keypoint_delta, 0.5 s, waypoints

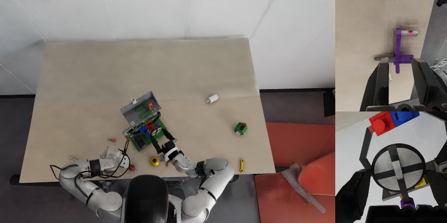R -36 950 287, -58 3 81, -75 -41 -52, 63. L -276 1042 161, -34 93 -15, -7 -18 -98, 24. Camera 1092, 1 92 38, 100 -1 0

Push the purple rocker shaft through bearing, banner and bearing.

R500500500470484479531517521 L501502503499497491498500499
